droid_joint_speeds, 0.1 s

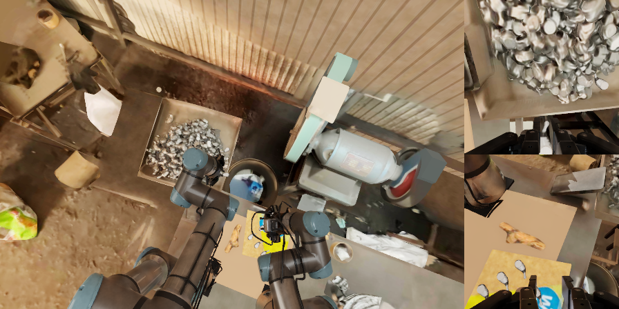R joints -56 -77 -133 -57 115 -260, 306 1 142, -20 37 -91, 91 42 -2, 34. L joints 89 -91 127 -132 -103 87, 434 242 106, 9 -23 -97, 100 3 8, 15. Camera 301 143 1234, 20 7 -98, 38 -92 1

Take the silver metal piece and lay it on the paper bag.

[0.01, 0.00, 0.02, -0.03, 0.01, -0.01, 0.62, -0.35, -0.48, 0.47, -0.22, -0.12, -0.69, 0.99]
